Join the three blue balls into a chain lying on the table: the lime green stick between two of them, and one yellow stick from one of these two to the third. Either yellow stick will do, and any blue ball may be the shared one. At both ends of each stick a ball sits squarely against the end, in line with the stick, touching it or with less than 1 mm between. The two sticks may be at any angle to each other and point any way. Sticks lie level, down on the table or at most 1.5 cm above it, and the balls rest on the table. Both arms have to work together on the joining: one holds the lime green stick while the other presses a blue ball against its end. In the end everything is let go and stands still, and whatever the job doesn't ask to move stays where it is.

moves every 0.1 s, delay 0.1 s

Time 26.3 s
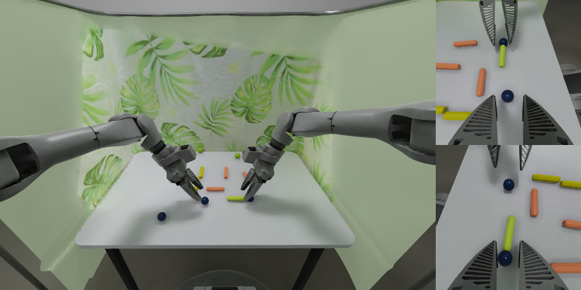C530 R528636387460592497490500600045e598539316 L483630383553585499499499400055e402531311 E500530

R493502499499506502500 L501497501
R497502499499503501500
R497504498499503500500
R495503498499503501500 Le500491502
R495503497499503501500 Le501489502
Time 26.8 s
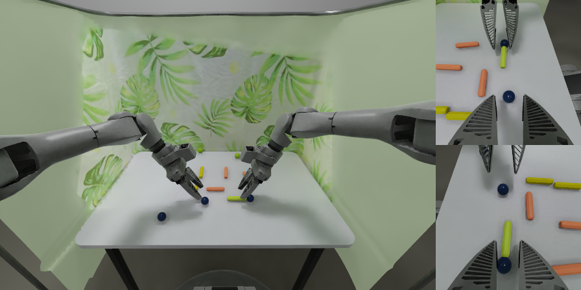C530 R525636388458591500498499600045e599539315 L483631382553585498499498400055e402530311 E500530

R496504497499503501500 L499494506
R497504498499503501500
R497504498499504501500
R498503497 L500502499
R501503497
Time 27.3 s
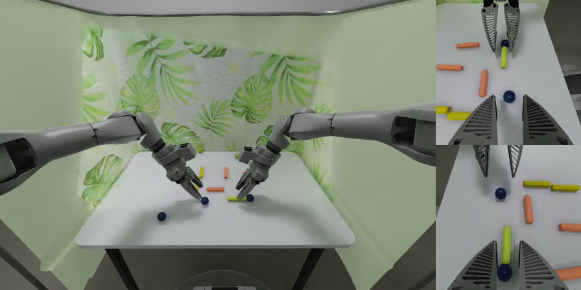C530 R522637388457590501502499600045e599540315 L483629384553585499499500400055e402529311 E500530

R501503498
R501503498
R501503498
R501503498
R503503498
